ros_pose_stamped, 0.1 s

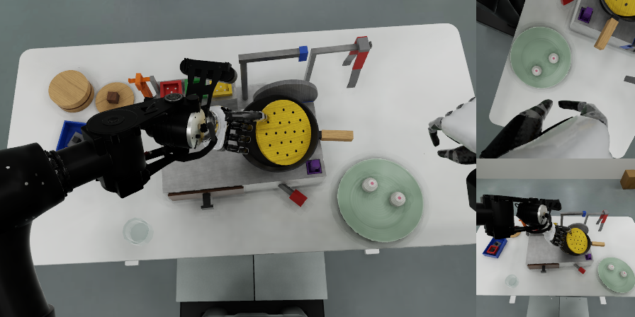R 349 -332 210, 2 17 -99, 93 36 8, 7, tips -1 131 190, -1 162 211, -15 120 160, -37 126 155, -58 132 150. L 442 -47 172, 23 -90 -37, 33 43 -84, 6, tips 6 113 199, 7 156 212, 18 115 159, 40 119 155, 62 123 151. Camera 146 -8 861, 30 2 -95, -5 -100 -4
right_pose: {position: {x: 0.3490, y: -0.3324, z: 0.2099}, orientation: {x: -0.561, y: -0.823, z: -0.076, w: 0.037}}
right_gripper: {position: 0.0073}
right_thumb: {thumb_x: -0.0006, thumb_y: 0.1310, thumb_z: 0.1903}
right_index: {index_x: -0.0011, index_y: 0.1622, index_z: 0.2105}
right_middle: {middle_x: -0.0155, middle_y: 0.1205, middle_z: 0.1595}
right_ring: {ring_x: -0.0370, ring_y: 0.1263, ring_z: 0.1546}
right_little: {little_x: -0.0584, little_y: 0.1322, little_z: 0.1504}
left_pose: {position: {x: 0.4423, y: -0.0471, z: 0.1716}, orientation: {x: 0.079, y: 0.824, z: -0.527, w: 0.191}}
left_gripper: {position: 0.0065}
left_thumb: {thumb_x: 0.0063, thumb_y: 0.1134, thumb_z: 0.1992}
left_index: {index_x: 0.0073, index_y: 0.1561, index_z: 0.2116}
left_middle: {middle_x: 0.0182, middle_y: 0.1147, middle_z: 0.1591}
left_ring: {ring_x: 0.0404, ring_y: 0.1193, ring_z: 0.1550}
left_little: {little_x: 0.0623, little_y: 0.1231, little_z: 0.1511}

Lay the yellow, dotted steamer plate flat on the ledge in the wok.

right_pose: {position: {x: 0.3490, y: -0.3323, z: 0.2100}, orientation: {x: -0.561, y: -0.823, z: -0.076, w: 0.037}}
right_gripper: {position: 0.0059}
right_thumb: {thumb_x: -0.0006, thumb_y: 0.1307, thumb_z: 0.1905}
right_index: {index_x: -0.0011, index_y: 0.1625, index_z: 0.2106}
right_little: {little_x: -0.0584, little_y: 0.1322, little_z: 0.1503}
left_pose: {position: {x: 0.4423, y: -0.0470, z: 0.1713}, orientation: {x: 0.078, y: 0.825, z: -0.526, w: 0.191}}
left_gripper: {position: 0.0000}
left_index: {index_x: 0.0073, index_y: 0.1560, index_z: 0.2116}
